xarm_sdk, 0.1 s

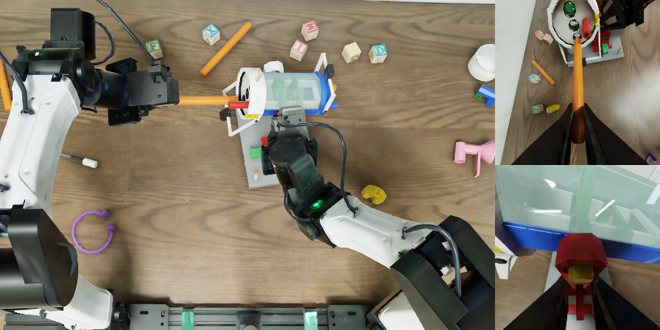R 367 -59 100, 86 13 -49, 16 -99 2, 27. L 382 166 185, 27 -57 -78, -96 -8 -27, 15. Camera 40 33 856, 32 -3 -95, 0 -100 4
right.set_servo_cartesian([367.2, -59.4, 100.3, 177.9, -60.5, 10.8])
right.set_gripper_position(223)
left.set_servo_cartesian([382.4, 166.1, 185.5, -161.1, -34.8, -96.1])
left.set_gripper_position(128)

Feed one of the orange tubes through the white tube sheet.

right.set_servo_cartesian([367.3, -59.6, 100.3, 178.0, -60.5, 10.7])
right.set_gripper_position(0)
left.set_servo_cartesian([383.4, 161.9, 183.6, -162.1, -34.6, -94.5])
left.set_gripper_position(0)
